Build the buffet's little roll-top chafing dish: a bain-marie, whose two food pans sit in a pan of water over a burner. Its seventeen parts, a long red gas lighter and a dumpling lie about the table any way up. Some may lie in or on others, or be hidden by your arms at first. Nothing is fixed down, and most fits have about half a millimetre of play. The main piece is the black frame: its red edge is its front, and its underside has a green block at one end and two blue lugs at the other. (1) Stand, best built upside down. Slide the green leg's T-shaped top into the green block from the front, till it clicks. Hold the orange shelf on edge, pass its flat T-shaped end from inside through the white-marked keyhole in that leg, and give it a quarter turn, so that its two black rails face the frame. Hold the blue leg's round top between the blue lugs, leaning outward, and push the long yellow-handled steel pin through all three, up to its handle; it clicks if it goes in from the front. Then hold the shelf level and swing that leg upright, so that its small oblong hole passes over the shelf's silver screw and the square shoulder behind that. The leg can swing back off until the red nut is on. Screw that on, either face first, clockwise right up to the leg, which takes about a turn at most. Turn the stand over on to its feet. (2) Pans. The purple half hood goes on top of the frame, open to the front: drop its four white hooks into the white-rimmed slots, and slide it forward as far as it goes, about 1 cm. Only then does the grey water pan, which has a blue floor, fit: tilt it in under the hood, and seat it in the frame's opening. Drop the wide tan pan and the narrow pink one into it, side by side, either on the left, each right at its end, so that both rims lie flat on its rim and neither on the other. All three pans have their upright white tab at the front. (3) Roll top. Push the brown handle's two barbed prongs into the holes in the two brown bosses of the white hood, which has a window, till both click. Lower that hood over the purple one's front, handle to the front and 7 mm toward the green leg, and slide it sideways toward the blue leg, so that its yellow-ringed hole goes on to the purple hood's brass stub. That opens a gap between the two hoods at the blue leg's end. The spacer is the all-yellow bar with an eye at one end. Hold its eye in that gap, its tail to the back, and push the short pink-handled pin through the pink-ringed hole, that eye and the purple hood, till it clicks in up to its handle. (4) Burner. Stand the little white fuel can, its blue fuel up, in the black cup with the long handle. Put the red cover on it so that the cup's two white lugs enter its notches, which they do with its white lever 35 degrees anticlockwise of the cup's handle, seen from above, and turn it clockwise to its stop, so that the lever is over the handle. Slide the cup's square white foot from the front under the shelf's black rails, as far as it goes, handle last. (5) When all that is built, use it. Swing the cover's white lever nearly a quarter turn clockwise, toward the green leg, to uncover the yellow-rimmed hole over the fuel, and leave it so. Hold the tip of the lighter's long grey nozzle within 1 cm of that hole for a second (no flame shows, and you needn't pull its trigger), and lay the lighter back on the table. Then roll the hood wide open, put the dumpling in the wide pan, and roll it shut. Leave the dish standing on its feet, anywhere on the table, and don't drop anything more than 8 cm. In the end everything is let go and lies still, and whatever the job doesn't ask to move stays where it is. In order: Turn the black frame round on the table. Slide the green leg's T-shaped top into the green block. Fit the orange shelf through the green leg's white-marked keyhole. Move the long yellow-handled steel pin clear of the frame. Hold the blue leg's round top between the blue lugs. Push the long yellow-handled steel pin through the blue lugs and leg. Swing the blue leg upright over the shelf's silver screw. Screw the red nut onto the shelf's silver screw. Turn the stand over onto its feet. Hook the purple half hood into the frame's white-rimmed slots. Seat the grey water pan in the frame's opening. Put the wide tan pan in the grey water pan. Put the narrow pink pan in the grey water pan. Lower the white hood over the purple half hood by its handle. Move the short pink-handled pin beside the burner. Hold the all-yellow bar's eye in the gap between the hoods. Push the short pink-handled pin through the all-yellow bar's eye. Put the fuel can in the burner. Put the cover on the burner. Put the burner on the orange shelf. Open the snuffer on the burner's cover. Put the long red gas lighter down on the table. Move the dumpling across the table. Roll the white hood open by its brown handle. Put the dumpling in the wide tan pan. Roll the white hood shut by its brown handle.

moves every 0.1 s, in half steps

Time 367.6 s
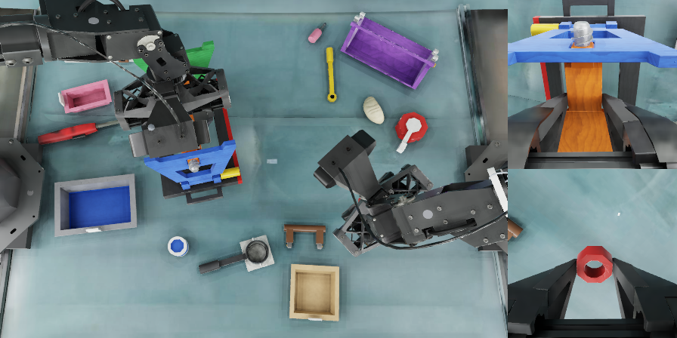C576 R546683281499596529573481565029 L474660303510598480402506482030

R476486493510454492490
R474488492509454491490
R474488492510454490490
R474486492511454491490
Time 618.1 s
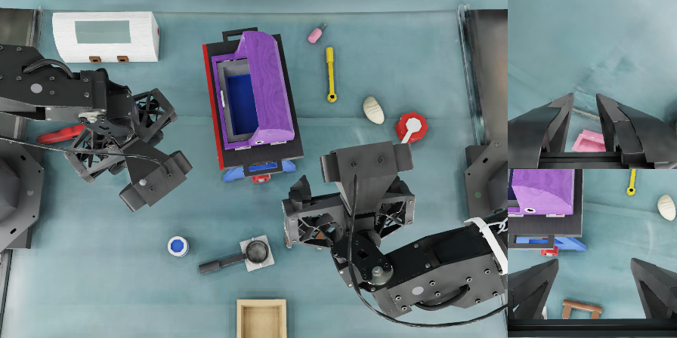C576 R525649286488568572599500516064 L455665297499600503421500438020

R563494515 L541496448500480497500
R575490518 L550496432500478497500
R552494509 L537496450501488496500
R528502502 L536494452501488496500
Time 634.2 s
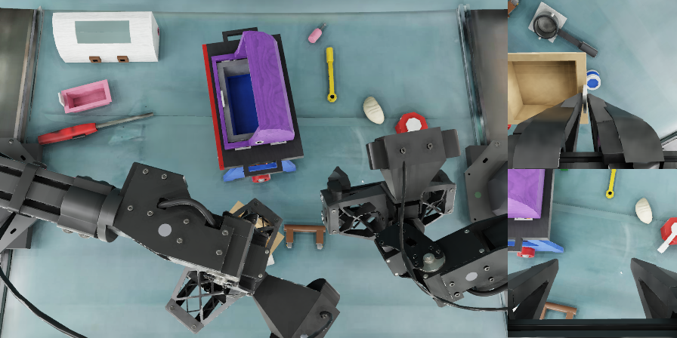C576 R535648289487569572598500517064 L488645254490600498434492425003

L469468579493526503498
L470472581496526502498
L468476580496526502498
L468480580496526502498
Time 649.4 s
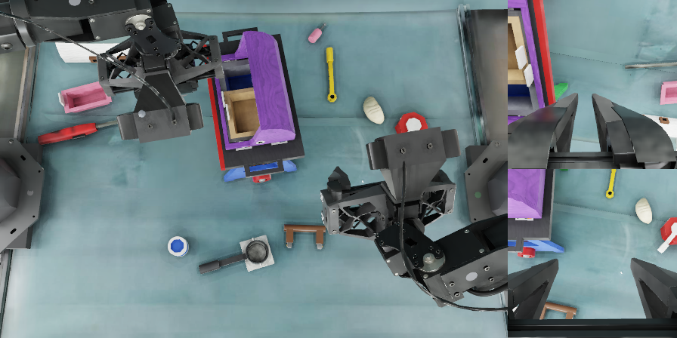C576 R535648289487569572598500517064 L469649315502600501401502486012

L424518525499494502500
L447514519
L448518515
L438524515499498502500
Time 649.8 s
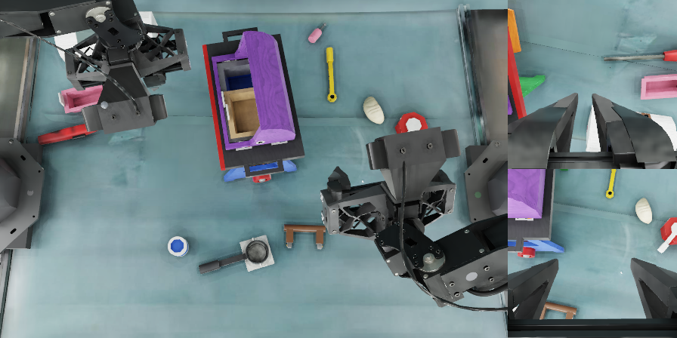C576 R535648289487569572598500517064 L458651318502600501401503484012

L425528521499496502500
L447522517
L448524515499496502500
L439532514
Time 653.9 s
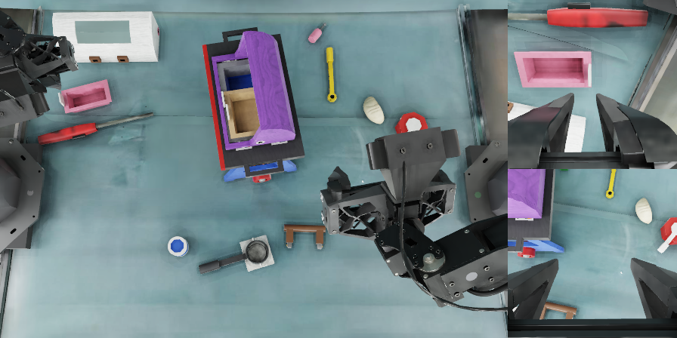C576 R535648289487569572598500517064 L412675329503600503403503476019

L495550494491500506500
L495550494492500504500
L493544495494500505500
L495540494494500505500
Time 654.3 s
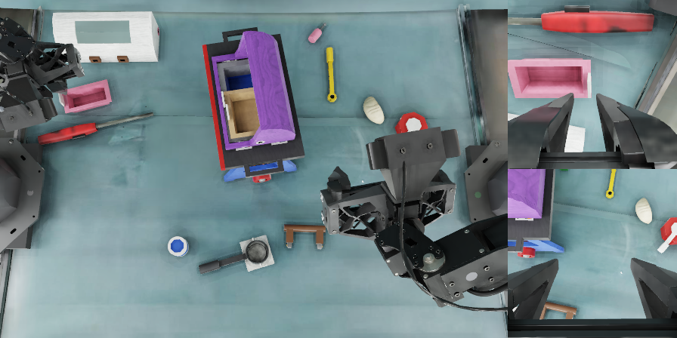C576 R535648289487569572598500517064 L412681330502600502403502476020

L493536493494500505500
L491532491492500504500
L493530493492500504500
L493530493494500505500
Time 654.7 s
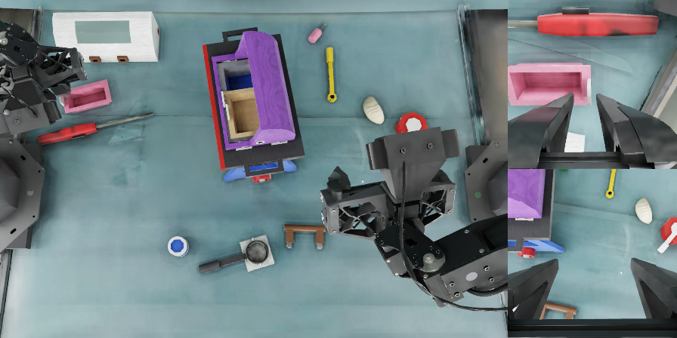C576 R535648289487569572598500517064 L412685330502600502403502476020

L491530491494498505500
L492530490494500505500
L494524491495498504500
L494518491493500503500
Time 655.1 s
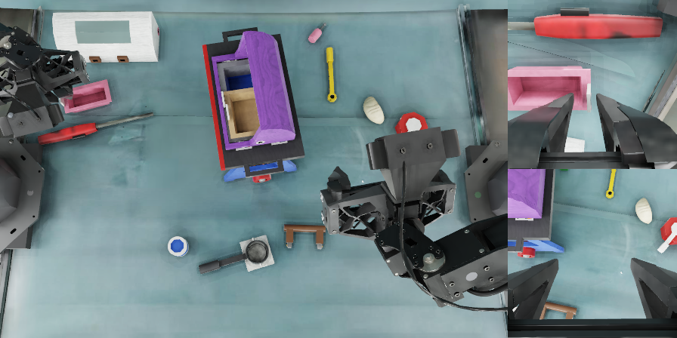C576 R535648289487569572598500517064 L412687330502600503403503476020

L492516490492500504500
L492514490494500505500
L491514491494500505500
L491514491494500505500
L492514490494500505500
L492514490492500504500
L492514490492498504500
L492514490494498505500
L492514490494500505500
L491514491494500505500
L492514490492500504500
L491514489492498504500
L489516488491498506500
L490514490494500505500
L493512493495500504500
L493512493495500504500
L493512493494500505500
L493512493494500505500
L493512493495498504500
L496512492495498504500
L496512492495500504500
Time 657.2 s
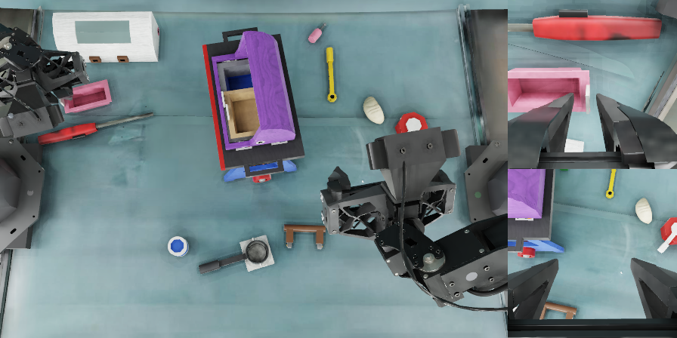C576 R535648289487569572598500517064 L412687330502600502403502476020

L493512493494500505500
L494512491492500504500
L496512492495500504500
L495512494495500504500
L493512493495500504500
L496512492495500504500
L494514491494500505500
L493512493494500505500
L494512491492500504500
L494512491493500503480
L496512492495500504480
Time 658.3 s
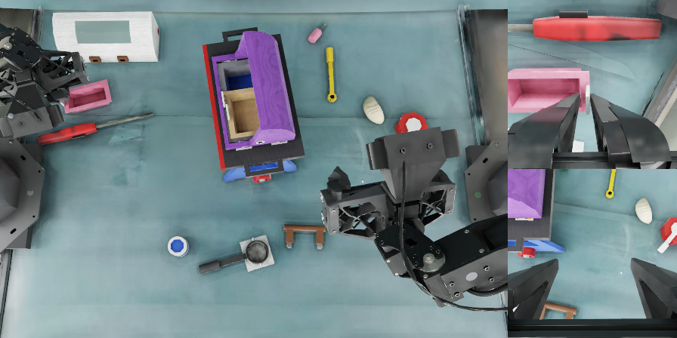C576 R535648289487569572598500517064 L412687330502600502403502476005

L493512493495500504492
L493512493494500505500
L495512494495498504500
L493512493495498504500
L494512491494500505498
L494514491494500505498
L493512493495500504498
L493512493494500505498
L494512491494500505498
L493512493495500504498
L496512492495500504498
L494514491492500504498
L495512494494500505498
L494512491494500505498
L493512493495500504498
L493512493495500504498
L495512494495500504498
L494514491494500505498
L494490491494500505498
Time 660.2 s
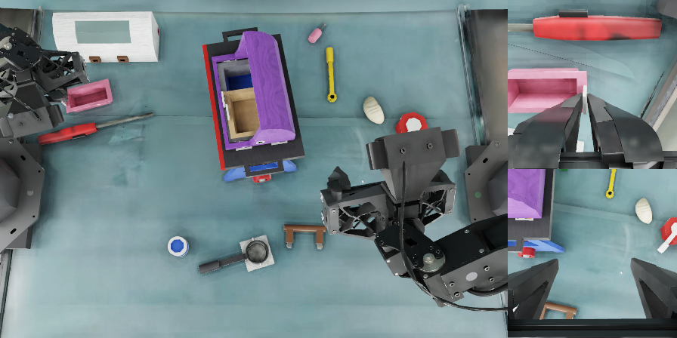C576 R535648289487569572598500517064 L412687329501600502403502476002

L496468492492500504498
L515440496494500505498
L533422501497502508498
L558414497498506510498
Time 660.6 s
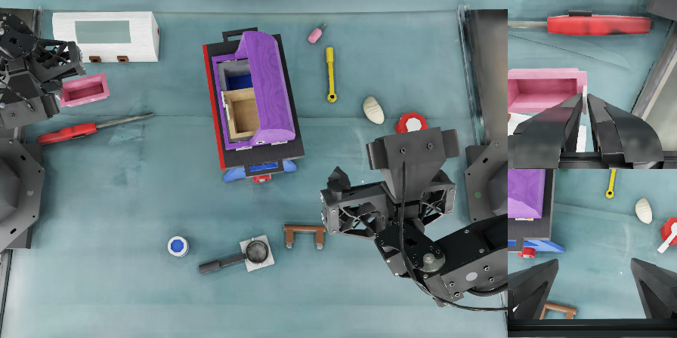C576 R535648289487569572598500517064 L415676328499600500403499476002

L574412496496508512498
L587414495496508512498
L591420495495506514498
L597428494495506514498
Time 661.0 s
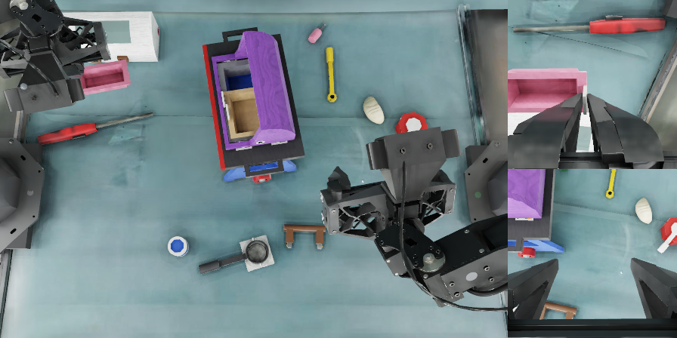C576 R535648289487569572598500517064 L429660327493600499402493480002

L601434495495508514498
L594448495496506512498
L587458495498506510498
L580464497498504510498
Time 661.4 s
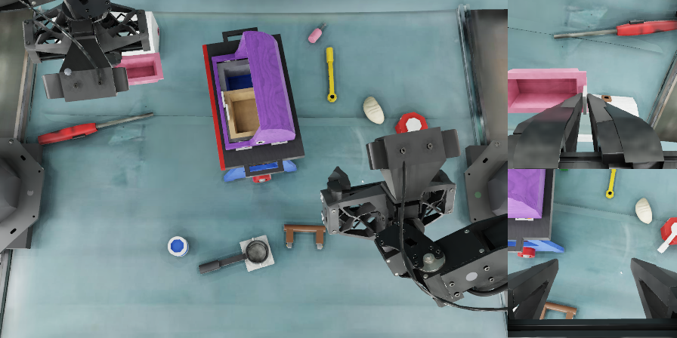C576 R535648289487569572598500517064 L445650326487599498402487484002

L582470499499504509498
L584476498499504509498
L586478496499504509498
L583490497499504509498
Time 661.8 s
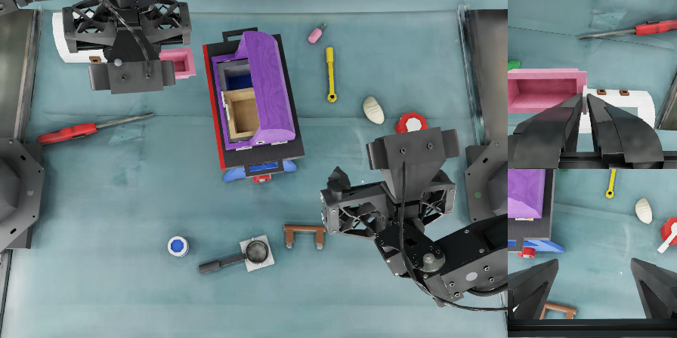C576 R535648289487569572598500517064 L458645325483599498402483486002

L573498500499504509498
L565504501498504506498
L553504501
L543504501499500504498
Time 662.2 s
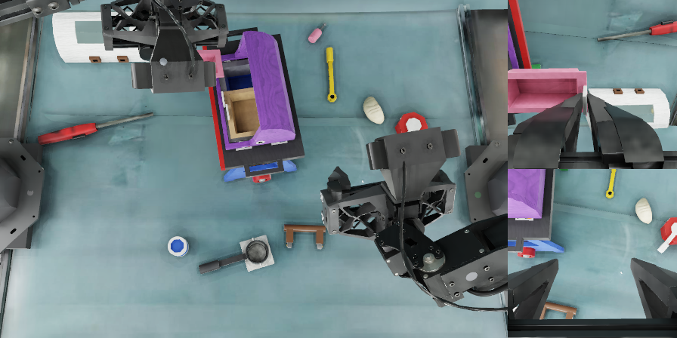C576 R535648289487569572598500517064 L467644325480598498403480488002

L535510502
L528516502
L520516502
L518516503
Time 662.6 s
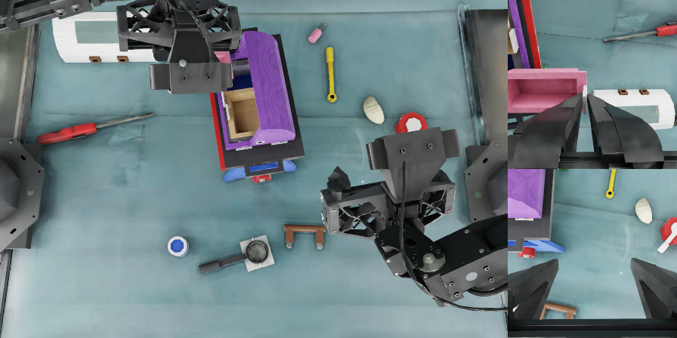C576 R535648289487569572598500517064 L471646325478598497403478488002

L520516502
L520516502
L519516501
L514512500
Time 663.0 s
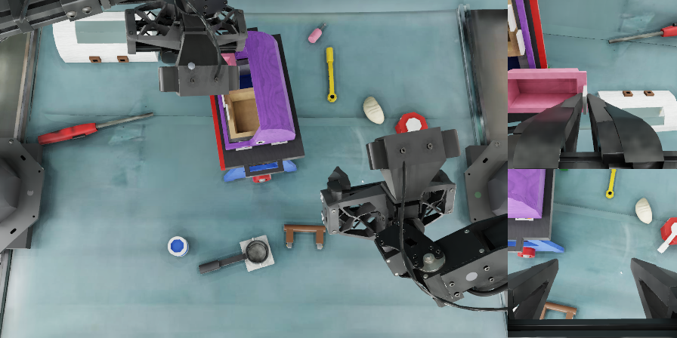C576 R535648289487569572598500517064 L473648326478598497403478488002

L512506501
L510502500
L510502500
L507504500
L507504500
L507504500
L507504500
L507504500
L507504500
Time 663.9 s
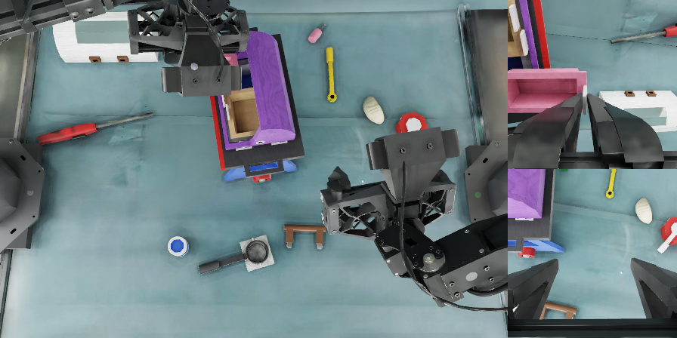C576 R535648289487569572598500517064 L474649326479598498403479488002

L506502499
L503500500
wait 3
L500490500501500496498
L498478499502502494498
L513482499502500494498
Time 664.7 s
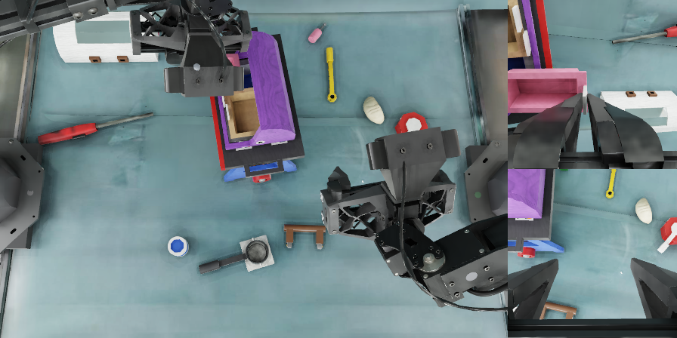C576 R535648289487569572598500517064 L475648326479598498403479488002

L526486498
L537494496
L538504498
L538508498
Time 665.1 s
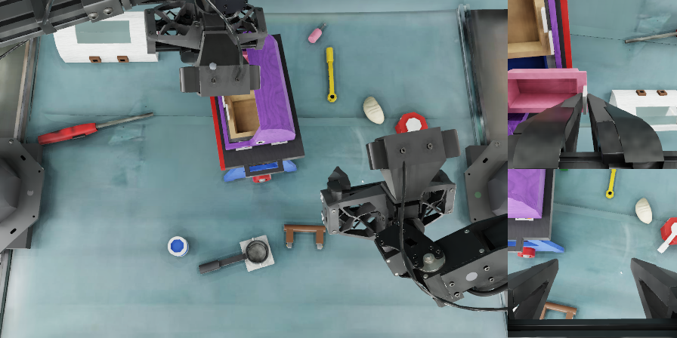C576 R535648289487569572598500517064 L481648326481598499403481488002

L537510499
L535514502
L534516504
L521510505
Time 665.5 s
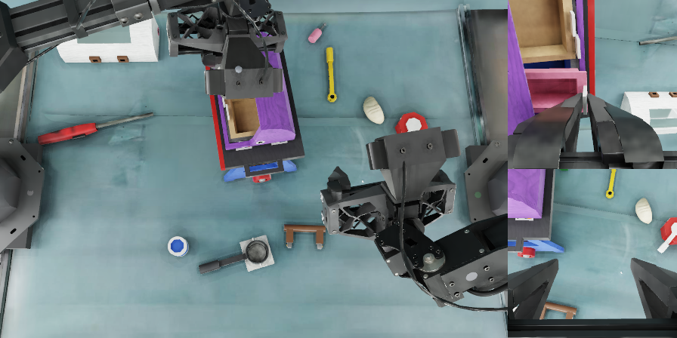C576 R535648289487569572598500517064 L486650326481598499403481488002

L509514504502500494498
L505518503502500490498
L500522503502500487498
L496506502502500490498
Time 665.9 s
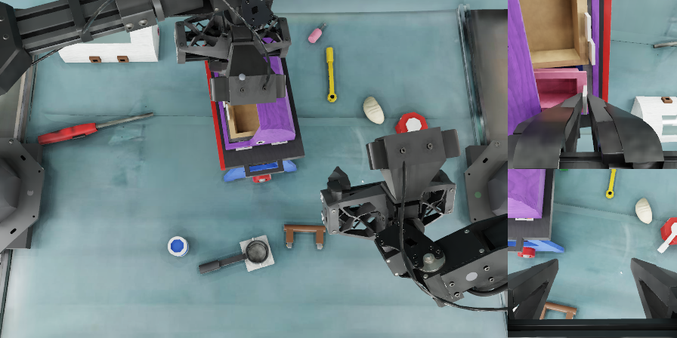C576 R535648289487569572598500517064 L489655327484599500402484488002

L493498503502500490498
L492500504502500487498
L492506504502500487498
L491508506501500484498
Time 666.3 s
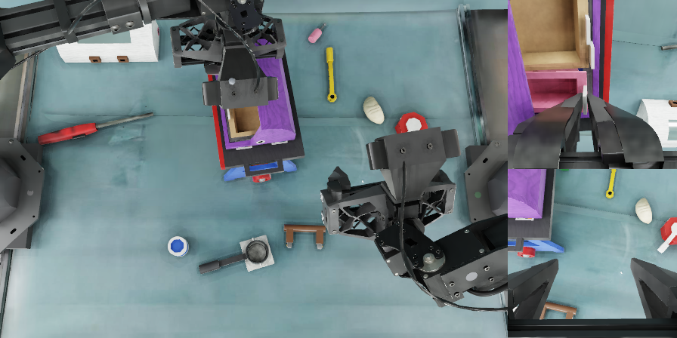C576 R535648289487569572598500517064 L488657327491600501401491488002

L491508506502500487498
L491502506501500491498
L492498504
L495494504
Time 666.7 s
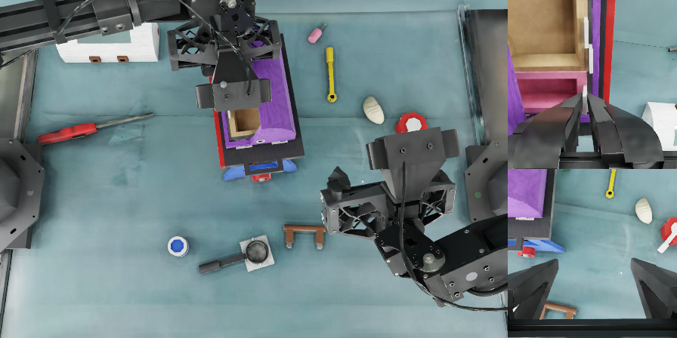C576 R535648289487569572598500517064 L488658327495600502401495488002

L495492504
L495492504
L495492504
L493494503
L493494503
L495494504
L495492504
L495492504
L495492504
L495492504
L494496508500500493498
L494500513501502491498
L492500511500502493498
